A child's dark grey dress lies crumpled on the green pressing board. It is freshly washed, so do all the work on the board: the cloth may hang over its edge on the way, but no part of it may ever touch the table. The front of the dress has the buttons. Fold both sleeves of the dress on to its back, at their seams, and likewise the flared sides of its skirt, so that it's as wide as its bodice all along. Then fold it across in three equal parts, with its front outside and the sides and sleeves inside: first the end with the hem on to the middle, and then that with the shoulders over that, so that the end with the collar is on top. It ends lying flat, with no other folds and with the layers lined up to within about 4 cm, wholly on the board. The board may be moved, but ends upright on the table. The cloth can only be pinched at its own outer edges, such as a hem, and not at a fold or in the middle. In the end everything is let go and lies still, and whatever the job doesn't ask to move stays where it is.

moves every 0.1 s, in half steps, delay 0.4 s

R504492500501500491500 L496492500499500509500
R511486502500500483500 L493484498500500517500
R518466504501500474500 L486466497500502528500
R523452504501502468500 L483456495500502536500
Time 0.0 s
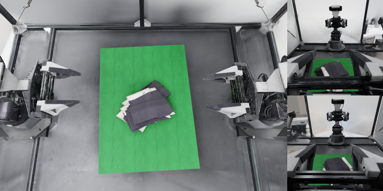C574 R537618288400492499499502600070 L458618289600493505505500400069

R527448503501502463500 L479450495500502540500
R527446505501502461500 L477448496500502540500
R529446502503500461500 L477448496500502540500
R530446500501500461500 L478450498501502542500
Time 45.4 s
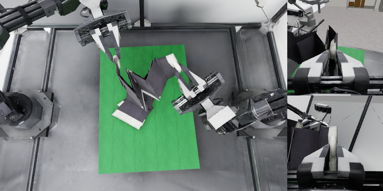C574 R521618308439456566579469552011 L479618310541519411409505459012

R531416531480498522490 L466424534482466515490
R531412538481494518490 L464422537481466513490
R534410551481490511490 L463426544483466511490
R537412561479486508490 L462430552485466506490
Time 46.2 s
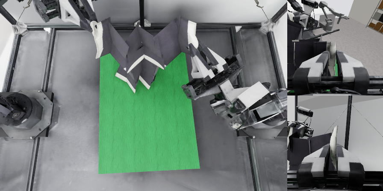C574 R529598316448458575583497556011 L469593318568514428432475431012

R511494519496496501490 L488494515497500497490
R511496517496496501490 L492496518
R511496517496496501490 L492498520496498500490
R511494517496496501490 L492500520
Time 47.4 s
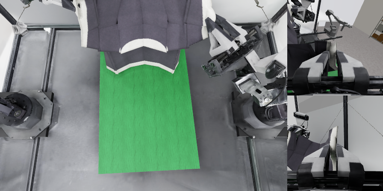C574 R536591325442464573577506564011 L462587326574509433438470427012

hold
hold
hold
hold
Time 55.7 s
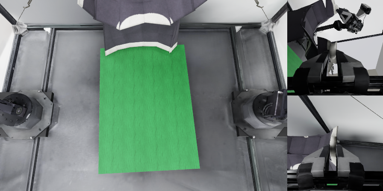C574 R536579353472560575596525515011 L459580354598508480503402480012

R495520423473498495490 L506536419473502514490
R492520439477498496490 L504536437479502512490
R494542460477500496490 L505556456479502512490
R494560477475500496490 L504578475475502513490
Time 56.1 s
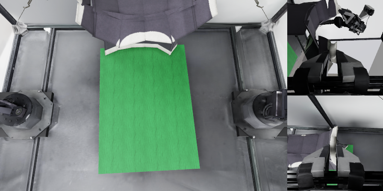C574 R537582341474570566596524512011 L460581342598510480509401493012

R495564487477500496490 L505576483477502513490
R498542467478500493490 L506554457477502513490
R499522441476500492490 L507534431476504515490
R499514432478498491490 L506522423478506515490
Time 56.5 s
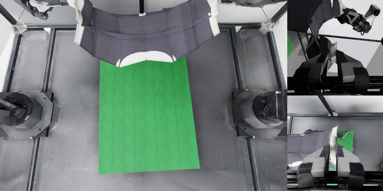C574 R537587331475579556597524509011 L460587332597514478515401506012

R494514426476496492490 L506528423476506517490
R494520421476496492490 L506536423475506520490
R493520428478496493490 L506536430479508518490
R493530430478496491490 L507546431477508519490
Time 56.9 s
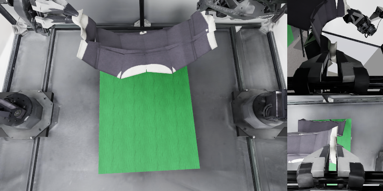C574 R538594324480588543598520505011 L461594324595518475523405521012

R494542432475496490490 L507558433476508522490
R494546438477496489490 L506558440477508519490
R497554439477496489490 L506562440479510518490
R498560437477496489490 L506570440477510519490
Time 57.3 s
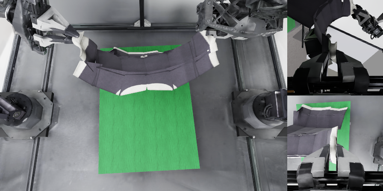C574 R538597313482593533598517504011 L461597313593522470532411531012

R499562432478494491490 L506576436477510519490
R499540451483494495490 L503556456484508514490
R501544455487496494490 L503558461486508514490
R502556452487496494490 L504568458487508516490
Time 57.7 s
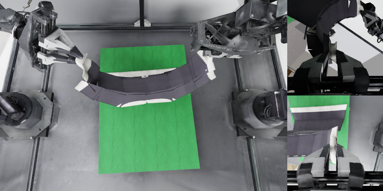C574 R537604304487597520599513503011 L462605303589526463541419541012

R502568442485494493490 L504582447485510516490
R501550455488494496490 L503564456488508513490
R502548454492496496490 L502564459492508514490
R503556450494498496490 L502572454495510515490
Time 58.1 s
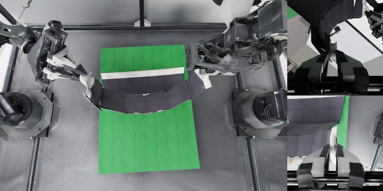C574 R537613296490599511599510504011 L463613296585529457549426546012

R503566439494496496490 L503582444494512517490
R504548454496496495490 L501566457494510513490
R503548456501496497490 L501566461501508515490
R504556452507498495490 L500574460507510514490
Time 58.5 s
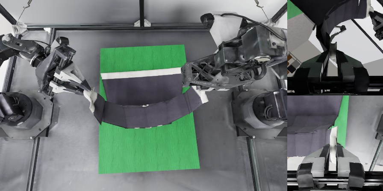C574 R537622289492600505600508505011 L463622289582532452555431548012

R505568445509496497490 L500584449511512517490
R503550456508496497490 L497568458507510514490
R503554461516496496490 L495568463515508518490
R503564461523498494490 L495576463524510519490
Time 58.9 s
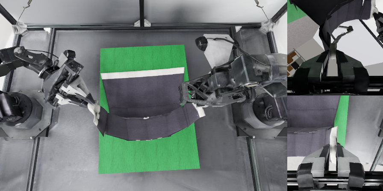C574 R537632282494600505600506506011 L464631282578536448561435546012

R504562458523496494490 L495572463524510519490
R504562460530494493490 L494574466530510519490
R503560467535496496490 L494572472535506519490
R503546473528496496490 L494558479528506513490
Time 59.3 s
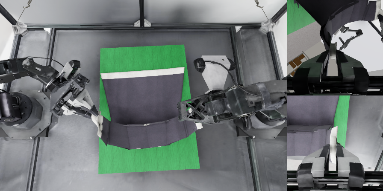C574 R538642275494599514600505507011 L465642275572546448567436536012

R504542477525498497490 L494550483526506512490
R503538486525500497490 L494548489526504512490
R503540486523500498490 L493548488526506512490
R505530485518498498490 L496538489520506508490
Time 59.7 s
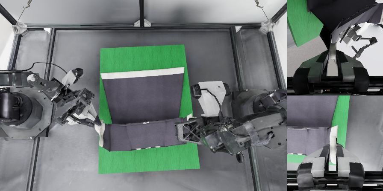C574 R538650270495596528599502510011 L465650270567558454573437525012

R505526490516500496490 L498532494517504506490
R506522493514500497490 L499528496515504507490
R506522493512500498490 L498526494515504505490
R506520493512500498490 L497524492513504506490
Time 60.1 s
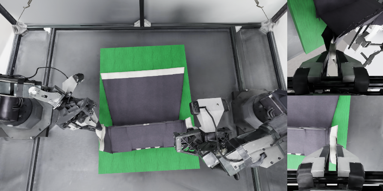C574 R538656267494592540599501510011 L465656268563567461577438516012

R506522493512500498490 L498524494513504506490
R506520493512498498490 L498524494515506505490
R506516493510498498490 L501518497511504502490
R507510495506500498490 L500514496507504502490
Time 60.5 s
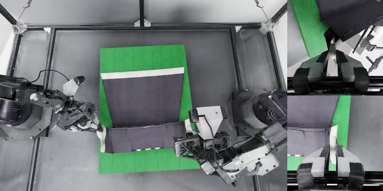C574 R537659267495589546599501510011 L465659267561571465578439512012

R506506498 L499510498505504502490
R506506498 L497508499
R506506498 L499508498
R506504498 L497508499
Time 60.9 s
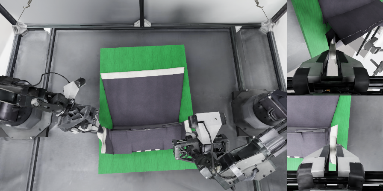C574 R538662266494587550599500511011 L465661267559574468580440509012

R506502498 L499508498
R504502499 L497504499
hold
hold
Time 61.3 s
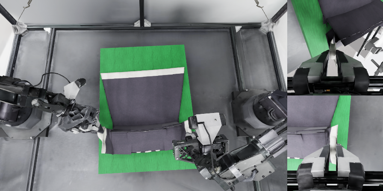C574 R538662266495586550599500511011 L465662267558575468580441508012

hold
hold
R500500500500500500532 L500502500500498500531
R500500500500500500532 L500502500500500500531
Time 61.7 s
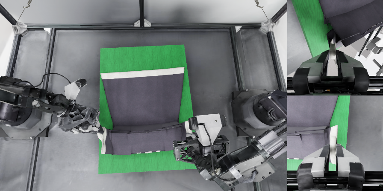C574 R538662266495586551599499511011 L465663267558575469580441506012

R500500500500500500525 L500500500500500500524
R500500500500500500506 L500500500500500500506
hold
hold
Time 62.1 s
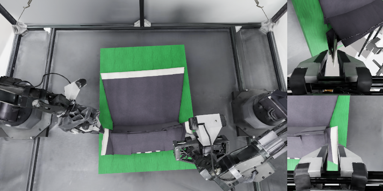C574 R538662266495586551599499511027 L465662267558575469580441507027

hold
R500494500 L494496500
R500488500 L491492499
R500464500 L489470498
